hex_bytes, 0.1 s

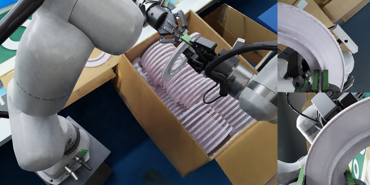R 144 550 424, -72 -1 69, -1 100 0, 50. L 169 582 468, 73 0 -68, 53 -64 56, 7. Camera 863, 0 91 42, 100 0 0

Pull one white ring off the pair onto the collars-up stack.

7FC7FC7FE800800800D45800800800800800800FF4
